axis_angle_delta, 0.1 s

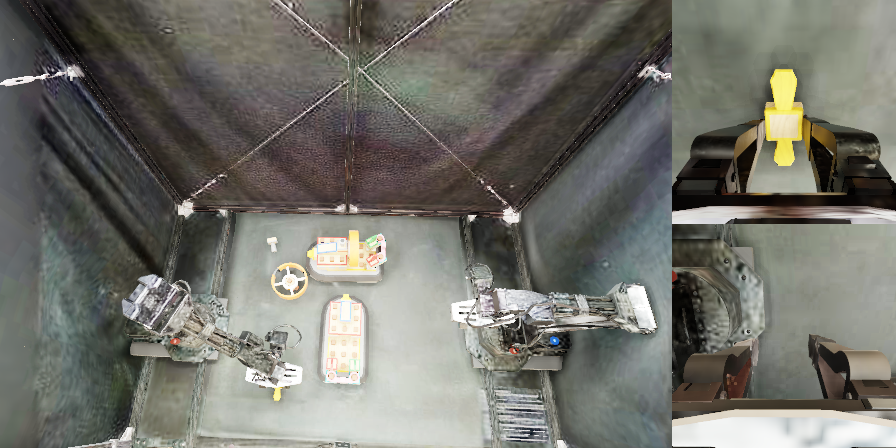R 1 -333 200, -1 1 -100, 0 100 1, 45. L -151 195 21, -9 1 -100, -2 -100 -1, 31. Camera -219 19 1228, 44 2 -90, 3 -100 0

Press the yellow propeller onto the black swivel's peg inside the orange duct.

right position: 0.0 0.0 0.0; rotation: -0.26 0.25 -0.93 0.1; gripper: 4.6
left position: 1.1 -0.8 4.6; rotation: -0.20 0.14 0.97 3.0; gripper: 0.0
